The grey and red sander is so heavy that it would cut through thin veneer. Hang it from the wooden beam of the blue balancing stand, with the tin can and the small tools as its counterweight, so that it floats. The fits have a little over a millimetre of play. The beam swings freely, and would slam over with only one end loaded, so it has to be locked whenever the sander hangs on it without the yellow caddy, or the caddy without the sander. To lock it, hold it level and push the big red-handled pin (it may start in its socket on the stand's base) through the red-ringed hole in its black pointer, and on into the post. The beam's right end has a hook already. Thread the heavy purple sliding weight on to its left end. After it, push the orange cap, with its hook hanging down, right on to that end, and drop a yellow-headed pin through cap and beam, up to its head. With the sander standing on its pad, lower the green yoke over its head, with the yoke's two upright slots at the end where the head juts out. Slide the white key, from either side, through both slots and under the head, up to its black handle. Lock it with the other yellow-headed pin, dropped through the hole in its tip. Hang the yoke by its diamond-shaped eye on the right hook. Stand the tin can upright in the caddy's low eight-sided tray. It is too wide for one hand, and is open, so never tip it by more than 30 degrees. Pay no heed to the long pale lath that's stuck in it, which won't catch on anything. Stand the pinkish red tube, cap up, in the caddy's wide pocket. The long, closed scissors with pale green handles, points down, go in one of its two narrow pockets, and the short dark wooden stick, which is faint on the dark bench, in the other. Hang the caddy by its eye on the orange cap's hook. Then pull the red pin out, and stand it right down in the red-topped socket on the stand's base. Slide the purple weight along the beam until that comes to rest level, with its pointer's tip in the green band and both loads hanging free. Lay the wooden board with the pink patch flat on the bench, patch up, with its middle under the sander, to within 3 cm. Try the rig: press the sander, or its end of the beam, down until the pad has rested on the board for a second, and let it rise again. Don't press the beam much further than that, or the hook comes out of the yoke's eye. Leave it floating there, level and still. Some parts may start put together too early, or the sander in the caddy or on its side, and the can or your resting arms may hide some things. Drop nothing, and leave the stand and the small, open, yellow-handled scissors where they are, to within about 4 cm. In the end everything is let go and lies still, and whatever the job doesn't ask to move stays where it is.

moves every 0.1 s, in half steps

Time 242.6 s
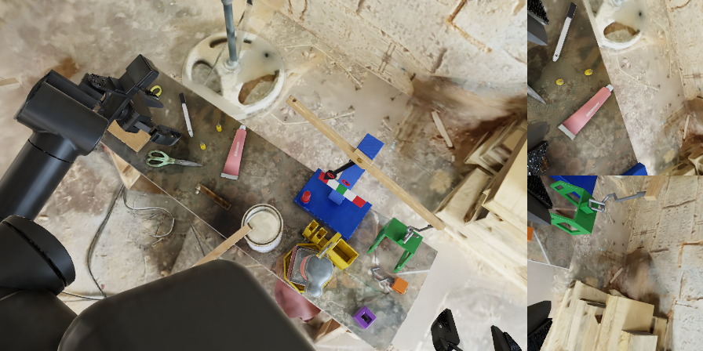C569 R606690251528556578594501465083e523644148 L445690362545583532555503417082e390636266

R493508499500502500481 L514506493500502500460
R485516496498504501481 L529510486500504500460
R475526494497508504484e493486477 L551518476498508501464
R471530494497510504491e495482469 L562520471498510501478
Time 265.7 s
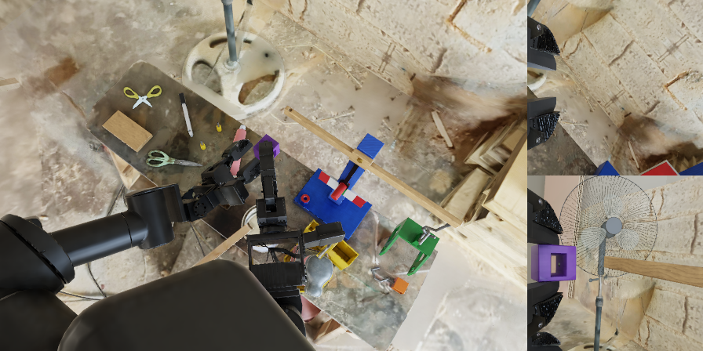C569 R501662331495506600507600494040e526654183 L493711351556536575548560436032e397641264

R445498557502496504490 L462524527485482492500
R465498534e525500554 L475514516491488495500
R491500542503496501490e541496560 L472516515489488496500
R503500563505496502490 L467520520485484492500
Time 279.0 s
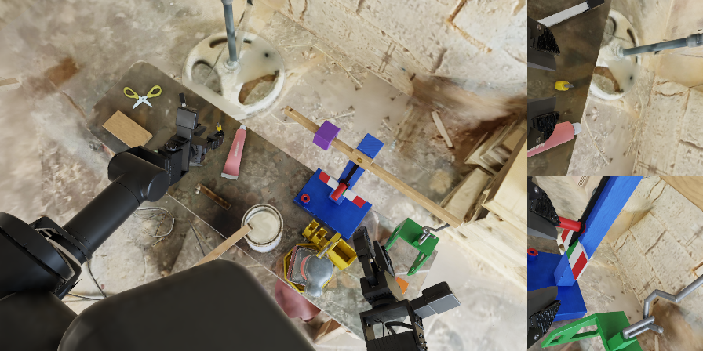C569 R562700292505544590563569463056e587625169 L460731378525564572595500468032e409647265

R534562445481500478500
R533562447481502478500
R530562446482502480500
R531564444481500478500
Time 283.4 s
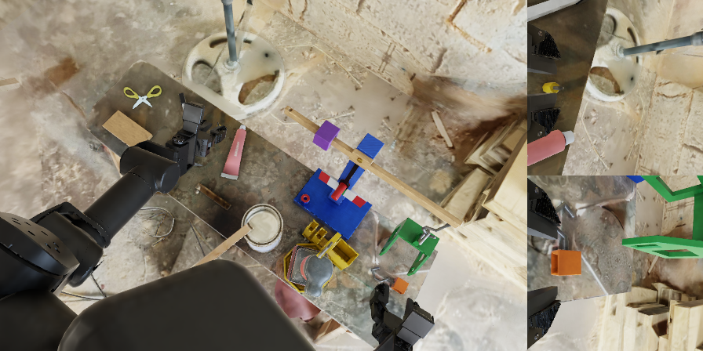C569 R591743262541564565585500447056e579634172 L462737385524565572595500468022e417648273

R508504512 L511504508
R507504510 L511504508
R507504510 L509504509
R507504510 L508506507
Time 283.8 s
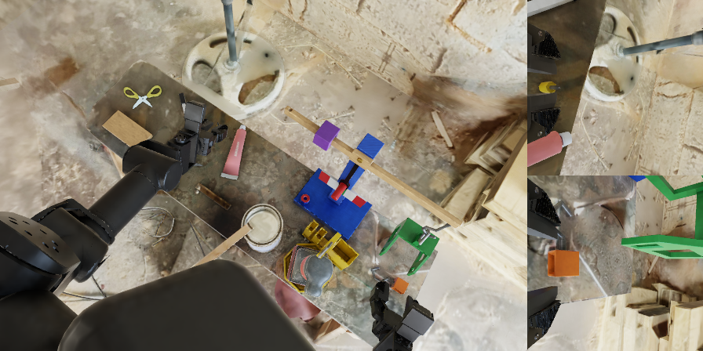C569 R592745264541564565585500447056e578635174 L462739386524565572595500468022e419648275

R506502508 L507504506
R505500506 L508500503
R504498505 L507498501
R504498503 L506498499
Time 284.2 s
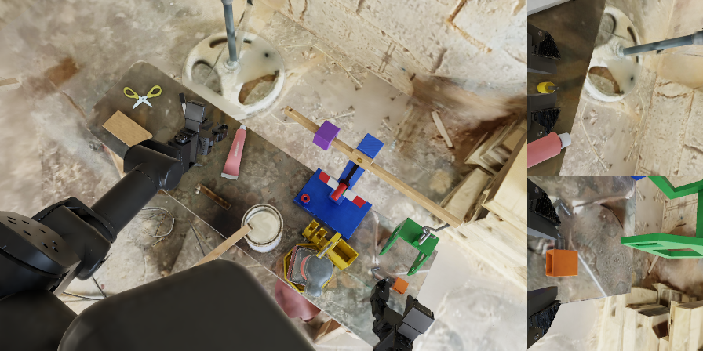C569 R592745264541564565585500447056e578635174 L463739387524565572595500468022e420648275

R502498504 L506498499
R502498504 L506498499
R504498503 L506500499
R504498503 L506500499
R502498504 L504500500
R502498504
R502498504
R502498504
R504498503
R504498503
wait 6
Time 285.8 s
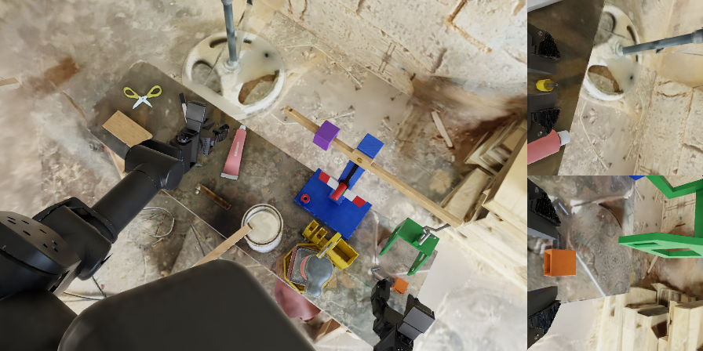C569 R592745264541563566585500447056e578635174 L463739387524565572595500468022e420648275

R500500500498500501460 L500500500500500500478
R500500500498500501460 L500500500500500500478
R500498500500500500460 L500500500500500500485
R500500500500502500469
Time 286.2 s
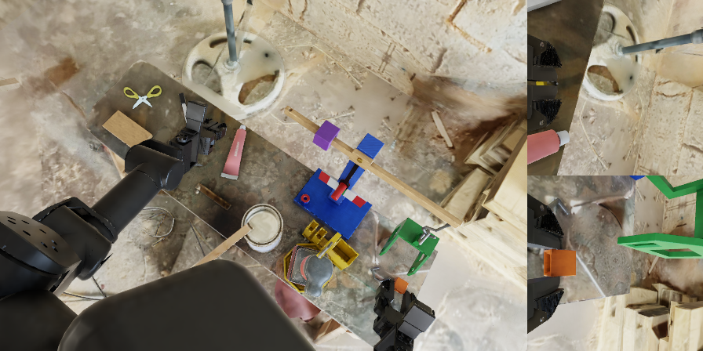C569 R593745265541564565585500447032e578635174 L463739387524564572595500468004e420648275

R500500500500502500469
R500500500500500500469
R494482492 L499480498
R490464487 L499462498
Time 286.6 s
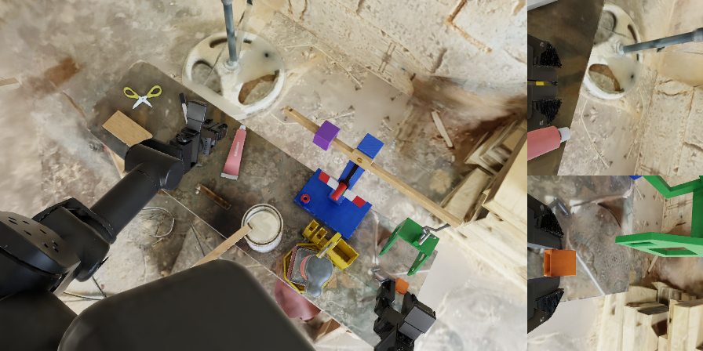C569 R592743263541564565584500446032e579633173 L464737386525565572595500468004e419648274

R483450482502498499490 L496438502499500498496
R476442482502496499490 L497430499497500495497
R470440474501492497490 L500438496496502486497
R466436474500490496490 L499454489492504479497
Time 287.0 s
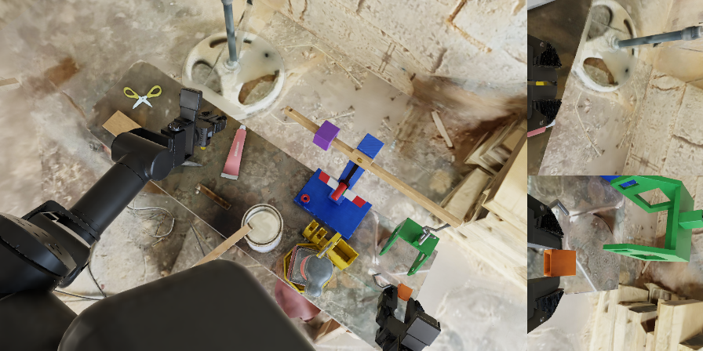C569 R589731259541563566586498449032e585626166 L465725385531565569594491467004e412647272

R466442474499490494490 L498466486492504479497
R466442474502488495490 L499464487493504481496
R465440472502488495490e511462457 L502464486491504480496
R468440469499488494490 L501462488490504478496
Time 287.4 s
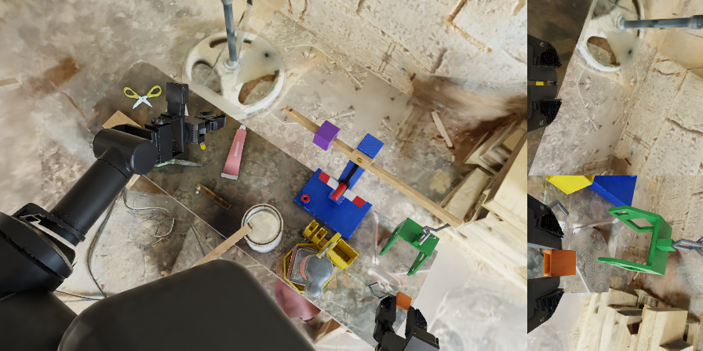C569 R584721254539560570590493456032e588619160 L467719382541565564591477465004e407645270

R475460479499492498490 L497474495496502486496
R475458481501494497490 L497474495496502486496
R468448473501490493490 L505468487491504480496
R463440469499488494490 L501462488490504478496
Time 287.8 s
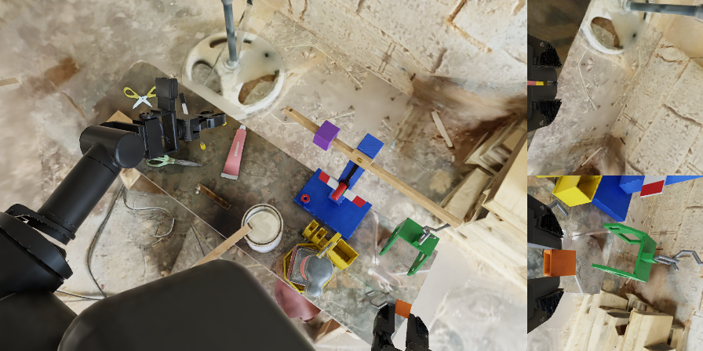C569 R578709249536558573592489463032e590611154 L468713379553562558585461464004e403644269

R474460477499492498490 L497474495496502486496
R470458492500490496490 L498474492496504486496
R463446495502486490490 L505468487492504482496
R455436499504484489490 L502462490491504480496e494498496
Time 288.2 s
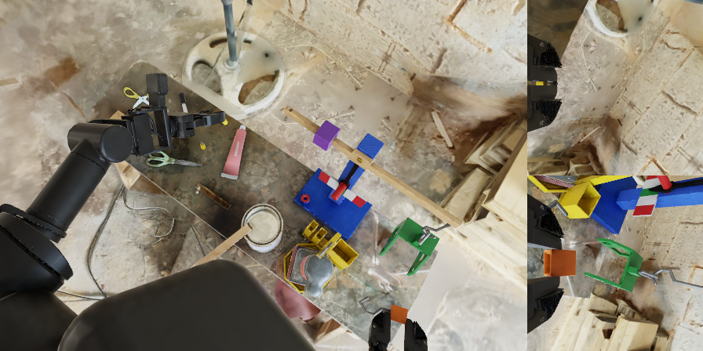C569 R572699247533556576594484471032e591605151 L469708376562558553578449464004e401642269

R471458498501490493490 L499474494495502485496
R469464514501490493490 L502474495495502485496
R462458531503486488490 L505468487492504479496
R452450540504484485490 L500464487490504478496
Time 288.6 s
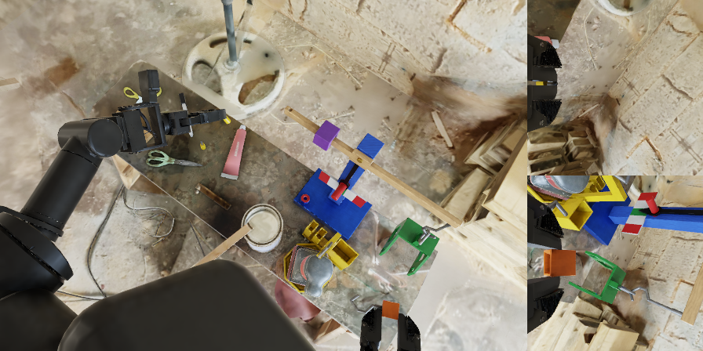C569 R565691250531553579595476479032e592603151 L471701374571551548569437465004e400642269

R467464529505490491490 L497478493494502487496
R467466533505490491490 L499476494494502487496
R464466541503486488490 L503472488492504482496
R454456552505482487490 L501466488490504478496
